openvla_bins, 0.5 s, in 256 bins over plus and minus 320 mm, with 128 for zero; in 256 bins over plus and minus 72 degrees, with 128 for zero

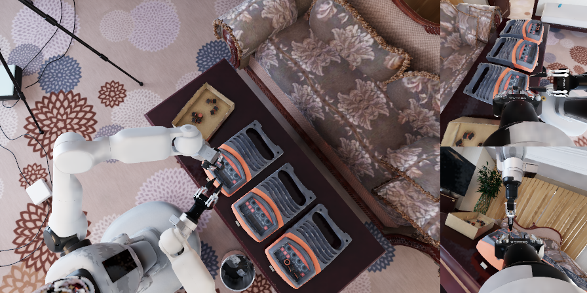R -7 142 1274, 59 -77 24, 74 39 -55, 39. L 7 87 1294, 39 38 83, -57 82 -11, 19. Camera 1447, 0 -20 -98

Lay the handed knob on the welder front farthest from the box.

128 128 129 128 128 128 98 130 133 125 128 128 126 18
